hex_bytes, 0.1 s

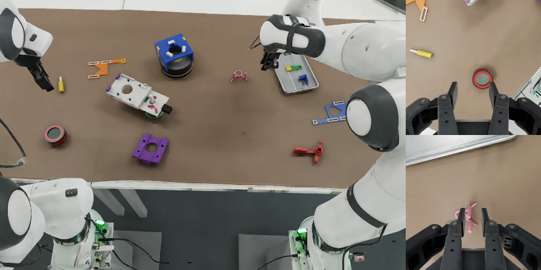R 245 925 750, -18 98 6, 0 7 -100, 25. L -453 783 560, 0 100 0, 51 0 -86, 48. Camera 1031, 2 90 44, 100 -2 0

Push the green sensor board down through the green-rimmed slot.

89C7CC8027F582A7E2B568047FB801800800800740
